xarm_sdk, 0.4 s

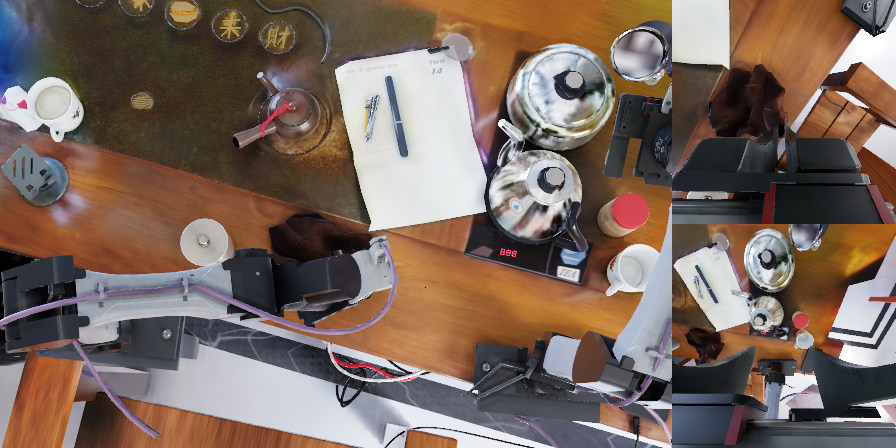R 273 -386 315, 45 0 -89, -3 -100 -1, 87. L 72 -6 107, 12 -53 -84, -91 -40 12, 9. Camera -42 -20 1354, 18 2 -98, 10 -99 0
right.set_servo_cartesian([273.0, -386.4, 314.9, -179.1, -26.8, -2.1])
right.set_gripper_position(850)
left.set_servo_cartesian([71.6, -6.1, 107.2, 171.6, -31.6, -61.8])
left.set_gripper_position(86)

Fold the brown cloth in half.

right.set_servo_cartesian([273.0, -386.4, 315.0, -179.1, -26.8, -2.1])
left.set_servo_cartesian([107.2, 15.4, 130.8, 160.7, -32.3, -53.5])
left.set_gripper_position(0)
